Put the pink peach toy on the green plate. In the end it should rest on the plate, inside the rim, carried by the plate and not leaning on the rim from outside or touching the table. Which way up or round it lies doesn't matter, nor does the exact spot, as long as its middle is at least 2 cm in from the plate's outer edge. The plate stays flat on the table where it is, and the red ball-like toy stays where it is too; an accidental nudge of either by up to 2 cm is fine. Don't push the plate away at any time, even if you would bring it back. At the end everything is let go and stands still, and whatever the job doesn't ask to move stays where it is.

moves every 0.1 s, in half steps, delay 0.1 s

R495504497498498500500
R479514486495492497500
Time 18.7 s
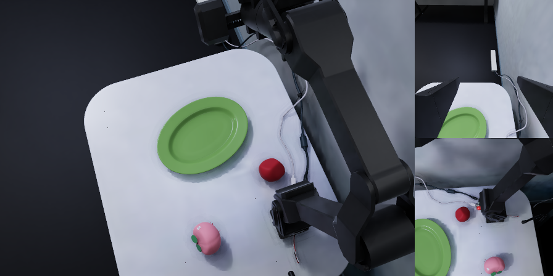C570 R513624358475564572594499534086

R455528472491482496500
R435542455487472493500
R421554437484464488500
R413564419481458485500
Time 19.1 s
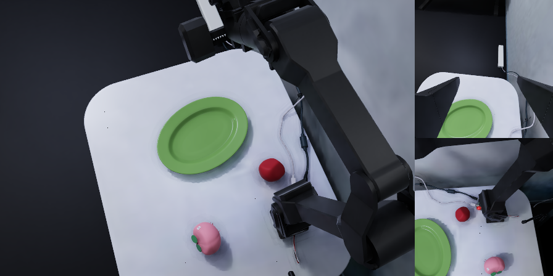C570 R501631349467571562587498549086

R412570400480452481500
R418574381479446478500
R427576364480442474500
R442578354480438472500
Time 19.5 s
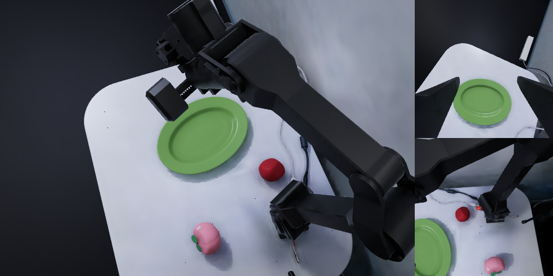C570 R485645326460584537563496578086

R462578348483436469500
R483574345485436468500
R503570346488436466500
R523564357492438467500
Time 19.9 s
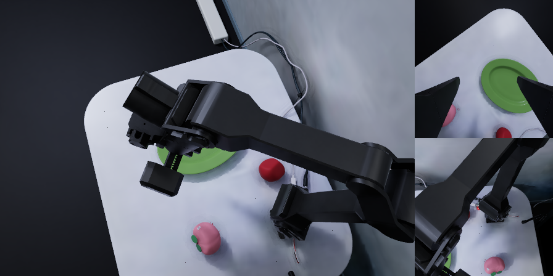C570 R481659295469595511521495598086

R540558372494440466500
R550550391498444468500
R556542407499446471500
R560536426502452474500
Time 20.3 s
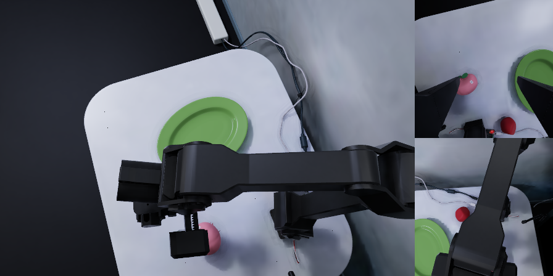C570 R489668274486599501485497599086

R556528442503460478500
R547522458502468482500
R535514474501476488500
R520508484502486492500
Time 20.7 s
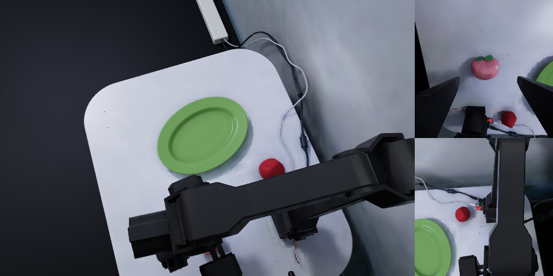C570 R500673263501600501457500590086

R508504494500494498500
hold
hold
hold
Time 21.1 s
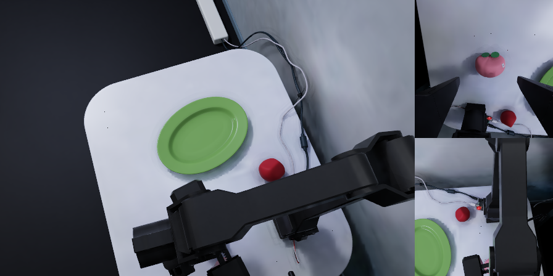C570 R501674263502600502455500589086

hold
R498510500
R494536500
R489566503
R490582506
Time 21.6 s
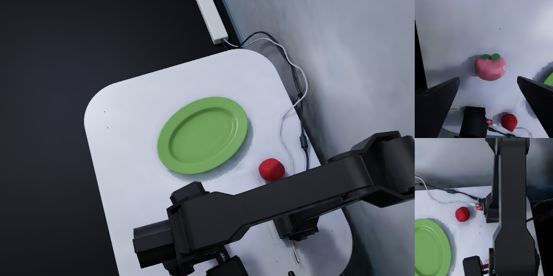C570 R500679263502600501455500589086

R499574506
R501550504
R500522502
R500506500
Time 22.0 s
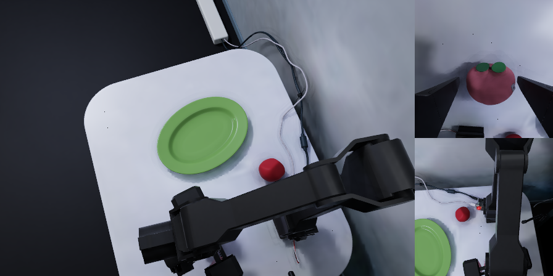C570 R500691264502600501455500589086

hold
hold
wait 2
R500500500500500500460
R500500500500500500460
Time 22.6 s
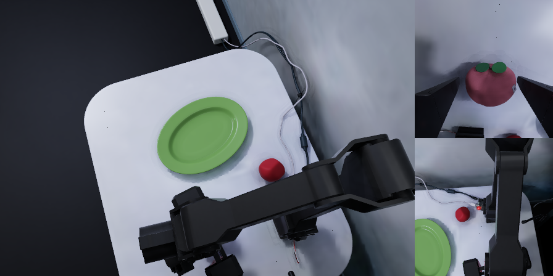C570 R500691264502600501455500589078

R498500500500500500460
R500500500500500500460
R500500500500500498460
R498500500500500500460
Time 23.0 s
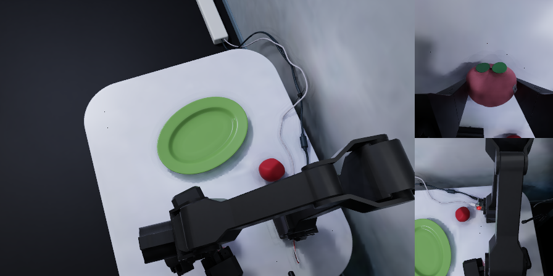C570 R500691264503600501455500589053

hold
R499470504
R497440505
R488424522
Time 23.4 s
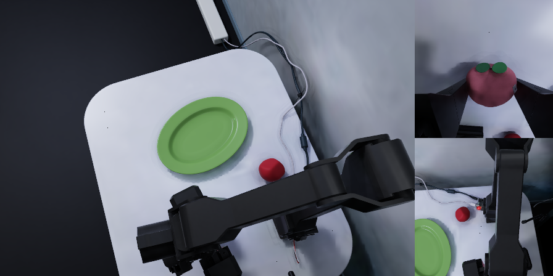C570 R499688264502600501455500589053

R481424534
R484454525
R494486507
hold
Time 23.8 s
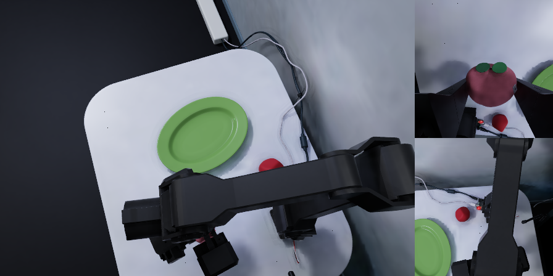C570 R496676268503600501454500589053

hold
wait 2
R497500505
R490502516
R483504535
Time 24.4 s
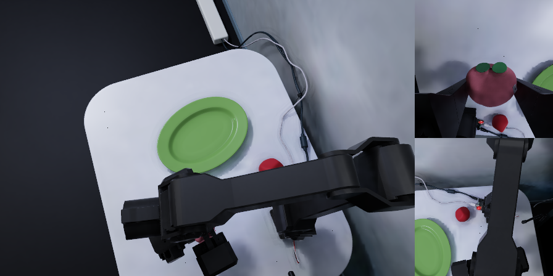C570 R496677269503600501455500589053

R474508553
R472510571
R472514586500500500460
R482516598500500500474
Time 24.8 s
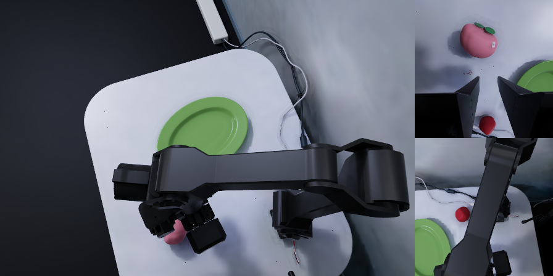C570 R491679283503600500455501589005

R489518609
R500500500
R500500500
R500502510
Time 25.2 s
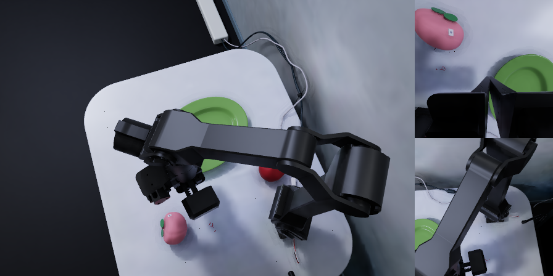C570 R489681291503600500455502589000

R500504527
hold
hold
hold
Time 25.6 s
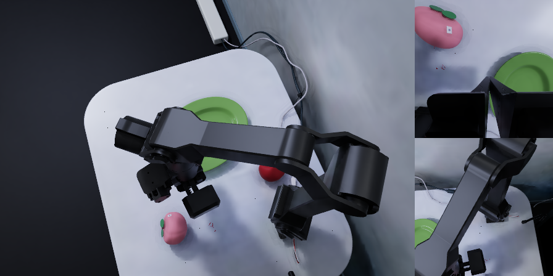C570 R490681294503600500455502589000

hold
R495478480500500500540
R489456462500502500540
R491464471500502500540
R496488491500500500540
